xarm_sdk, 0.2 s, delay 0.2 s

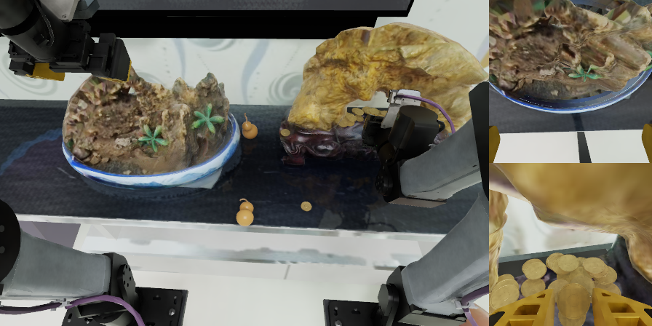R 408 -277 101, 96 -15 -25, -16 -99 -1, 22. L 278 273 298, 45 -1 -89, -2 -100 0, 93. Camera -84 -4 546, 62 6 -78, 7 -100 -3
right.set_servo_cartesian([408.2, -277.2, 100.7, -177.4, -75.3, -11.7])
right.set_gripper_position(202)
left.set_servo_cartesian([278.1, 273.0, 298.1, -180.0, -26.8, -1.1])
left.set_gripper_position(850)

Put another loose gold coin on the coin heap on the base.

right.set_servo_cartesian([407.9, -275.6, 100.4, -179.2, -75.6, -8.9])
right.set_gripper_position(146)
left.set_servo_cartesian([278.1, 273.0, 298.2, -180.0, -26.8, -1.1])
